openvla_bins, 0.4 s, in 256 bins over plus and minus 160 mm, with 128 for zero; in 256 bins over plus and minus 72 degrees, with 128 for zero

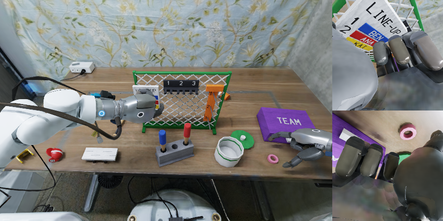R 433 161 629, -24 67 70, 2 73 -69, 92, tips -67 -109 234, -70 -223 234, -22 -139 139, -2 -145 134, 13 -153 126. L -72 -34 614, 5 -48 87, 100 0 -5, 84, tips -63 124 218, -68 228 218, -21 151 135, -3 156 125, 14 163 110. Camera 630, -2 -69 -73

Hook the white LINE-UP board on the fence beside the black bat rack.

128 128 128 128 128 128 255 128 128 128 128 128 128 128 128 128 128 128 128 128 128 128 130 116 141 127 127 129 114 128 128 128 128 128 128 128 128 128 128 128 128 128 128 128
